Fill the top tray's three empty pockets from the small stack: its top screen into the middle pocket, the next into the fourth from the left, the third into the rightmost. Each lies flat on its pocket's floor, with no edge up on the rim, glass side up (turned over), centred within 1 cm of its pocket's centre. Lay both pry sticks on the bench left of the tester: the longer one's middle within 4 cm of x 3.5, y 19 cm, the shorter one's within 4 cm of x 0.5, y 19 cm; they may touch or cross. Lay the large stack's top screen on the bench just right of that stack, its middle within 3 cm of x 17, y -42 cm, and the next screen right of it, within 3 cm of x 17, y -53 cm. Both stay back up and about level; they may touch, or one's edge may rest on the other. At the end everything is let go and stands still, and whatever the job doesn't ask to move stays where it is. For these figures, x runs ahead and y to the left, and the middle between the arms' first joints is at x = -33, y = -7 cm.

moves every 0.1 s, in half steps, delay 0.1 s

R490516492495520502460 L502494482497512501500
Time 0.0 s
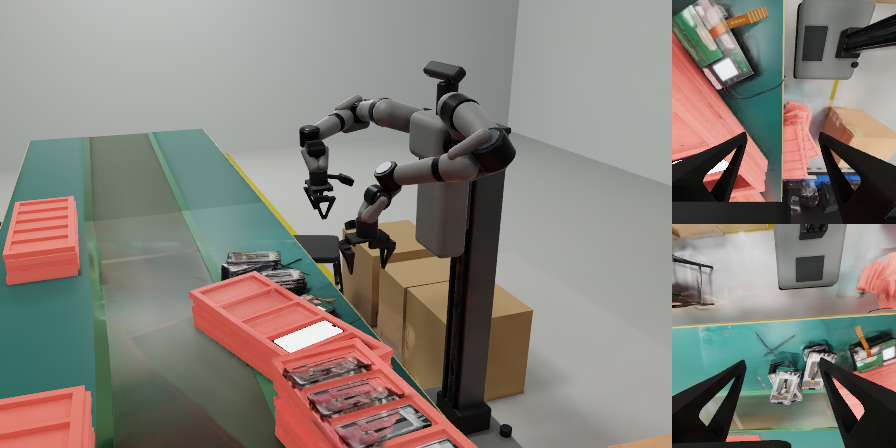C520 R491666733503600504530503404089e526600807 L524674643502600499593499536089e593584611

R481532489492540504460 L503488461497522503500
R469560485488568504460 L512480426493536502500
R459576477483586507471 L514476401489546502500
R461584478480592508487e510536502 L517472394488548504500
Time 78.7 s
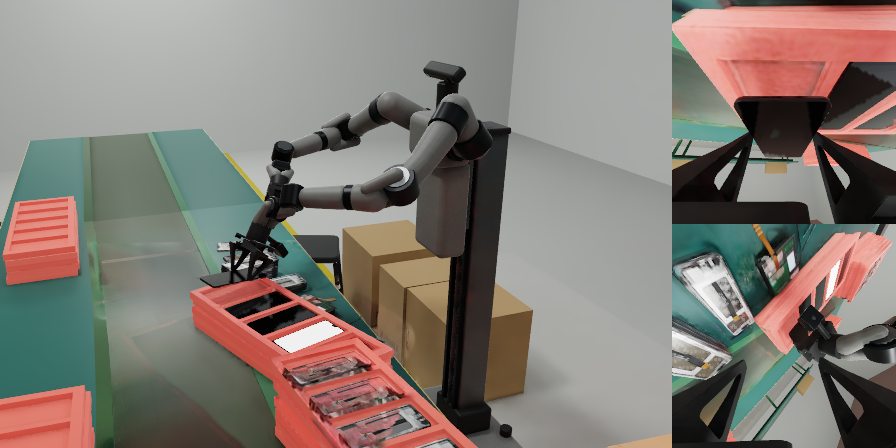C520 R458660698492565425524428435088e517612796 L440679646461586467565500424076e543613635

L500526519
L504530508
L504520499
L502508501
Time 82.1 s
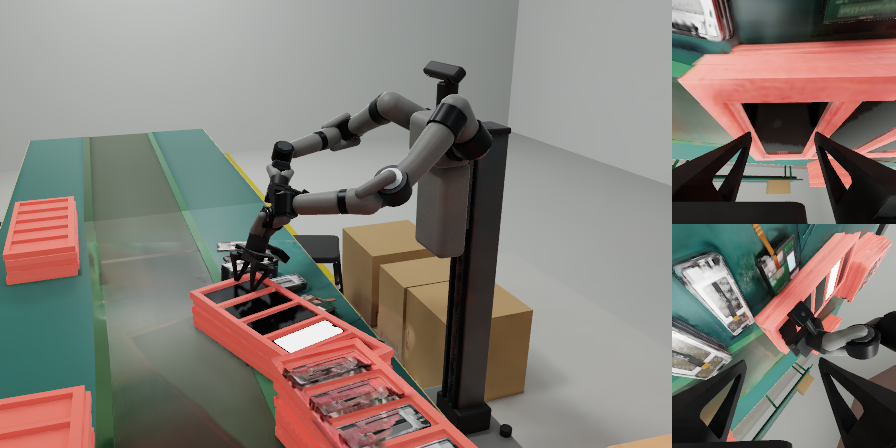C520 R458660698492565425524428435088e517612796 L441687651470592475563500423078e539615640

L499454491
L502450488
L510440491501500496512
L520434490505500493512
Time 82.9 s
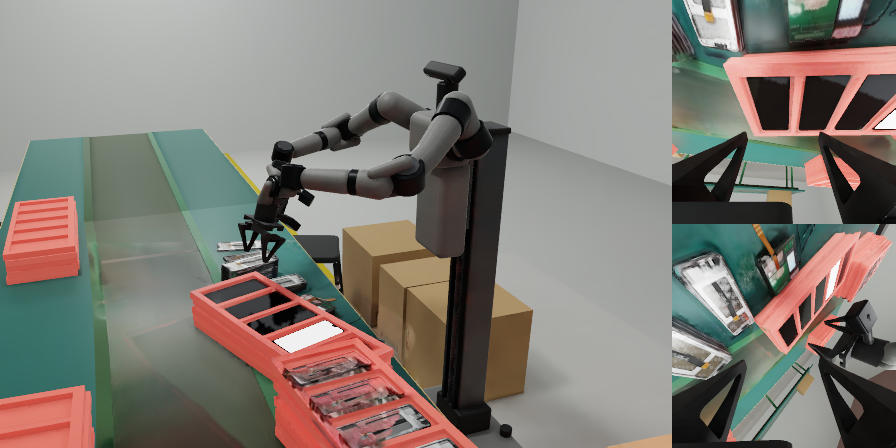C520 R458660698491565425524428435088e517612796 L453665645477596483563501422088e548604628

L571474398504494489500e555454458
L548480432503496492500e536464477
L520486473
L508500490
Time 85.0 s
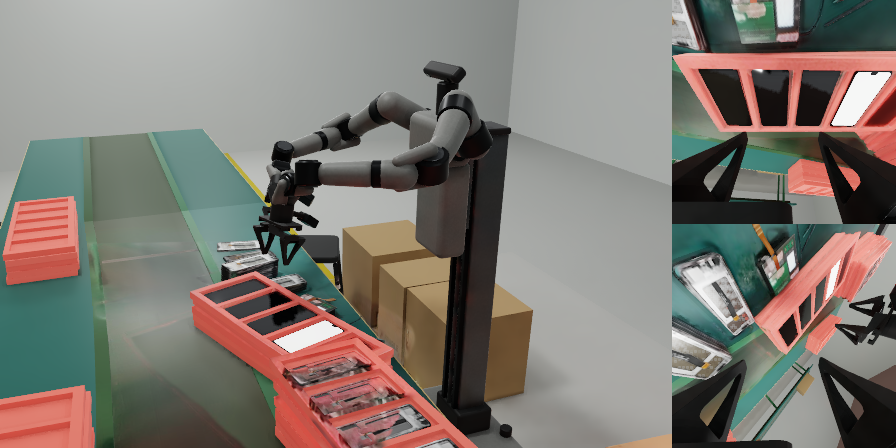C520 R458660698491565425524428435088e517612796 L465659627485598487565500424088e558596619

done
